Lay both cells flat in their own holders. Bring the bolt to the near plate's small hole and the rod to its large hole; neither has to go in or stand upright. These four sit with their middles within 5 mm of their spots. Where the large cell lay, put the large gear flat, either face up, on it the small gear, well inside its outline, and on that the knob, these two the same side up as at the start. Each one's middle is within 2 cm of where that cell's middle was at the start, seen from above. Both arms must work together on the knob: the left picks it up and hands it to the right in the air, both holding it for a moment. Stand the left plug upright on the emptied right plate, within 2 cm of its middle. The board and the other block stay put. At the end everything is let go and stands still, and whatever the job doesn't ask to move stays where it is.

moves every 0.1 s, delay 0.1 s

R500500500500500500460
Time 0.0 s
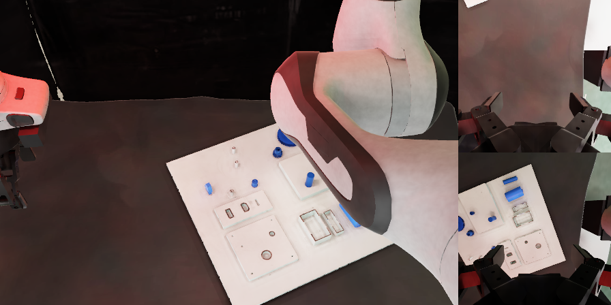C554 R543669364502600497506497400085e550582248 L419671359502600497509497400085e425582243

R500500500500500500460
R500500500500500500460
R500500500500500500460
R500500500500500500464
R500500500500500500473
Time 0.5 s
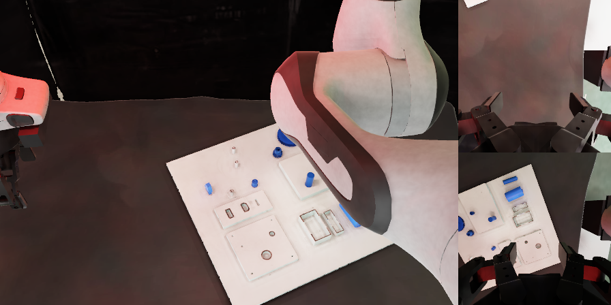C554 R543669364502600497506497400050e550582248 L419671359502600497509497400085e425582243

R500500500500500500482
R500500500500500500491
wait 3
R500501500e500500501
R501502502500498500500e500499502
R502504504500495501500e500498505
R503507507500491501500e499496509
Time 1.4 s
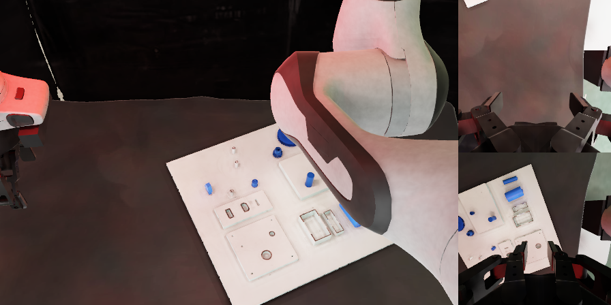C554 R543669364502600497507497400027e550582248 L419671359502600497509497400085e425582243

R505511511500488501500e499494514
R506515514500485502500e499491520
R509520516499483502500e498490525
R511523518499480502500e498488529
R513526520499478502500e498488532
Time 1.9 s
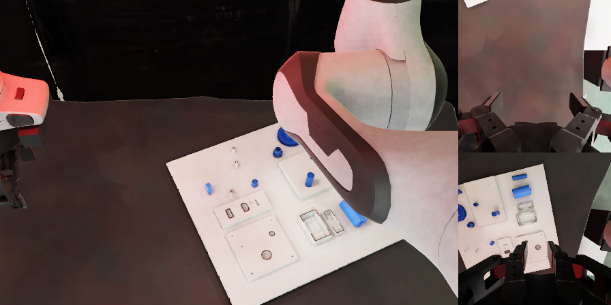C554 R544671367501600498523498403027e550581251 L419671359502600497509497400085e425582243

R514528521499476503500e498488535
R515530522499474503500e498488538
R516532522499473503500e498489540
R517533522500471503500e499489542
R517535522500470503500e500490544
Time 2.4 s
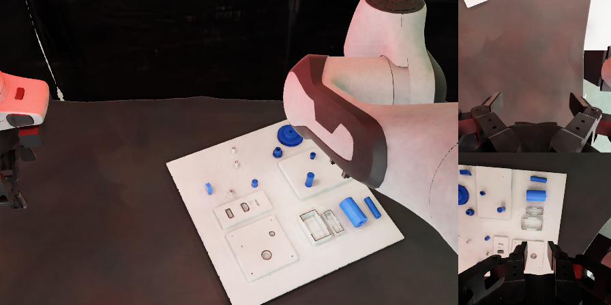C554 R548680374500600499552499415027e549577261 L419671359502600497509497400085e425582243

R518536522500470503500e501492545
R519537521500469503500e502493547
R520539520500469502500e503494548
R522539519500468502500e503496549
R523540518500468502500e504498550
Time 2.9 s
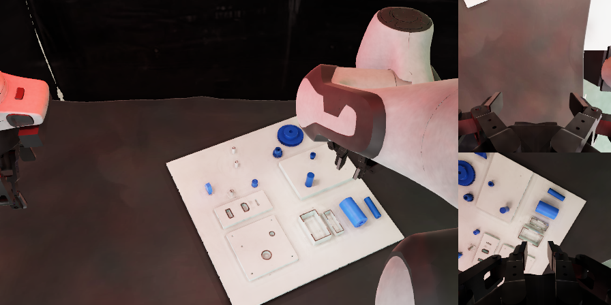C554 R555692380498600499581501441027e549575274 L419671359502600497509497400085e425582243

R524540517501468502500e505499550
R524541516501469501500e506501549
R524541514501470501500e506503548
R524540512500470500500e507504547
R524539510500471500500e507506546
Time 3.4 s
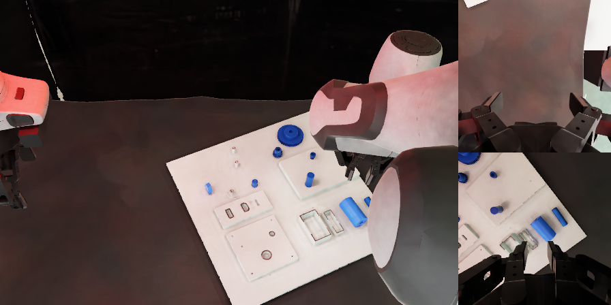C554 R563705384498600500597502477027e550575288 L419671359502600497509497400085e425582243

R524538509500472500500e508507544
R523537508500474500500e508508542
R522535506500475500500e508509539
R521533505500477500500e508509536
R520530504500479499500e507509533
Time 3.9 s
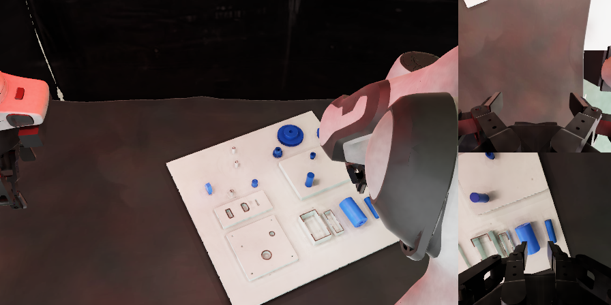C554 R570716385499600500599501512027e552576300 L419671359502600497509497400085e425582243

R518528503500482499500e507509530
R516525503500484499500e506508527
R514521503500487500500e506508523
R512517503500489500500e505507519
R509513503500493500500e504505515
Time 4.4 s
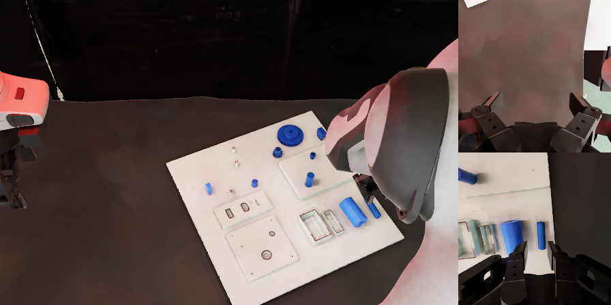C554 R575724385500600499595500532027e554578308 L419671359502600497509497400085e425582243

R507510503501496500500e503504512
R505508503
R504506503
R503506503
R503506502
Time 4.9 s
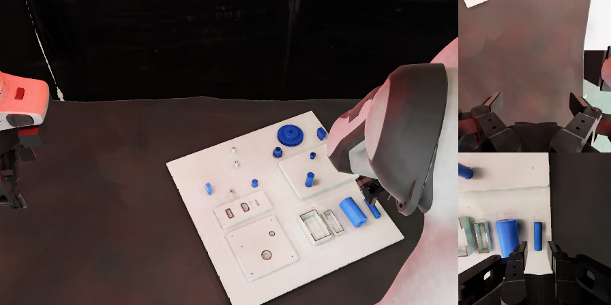C554 R577725385500600500593500536027e554579310 L419671359502600497509497400085e425582243

R503505502
R503504501
R502502501
hold
hold
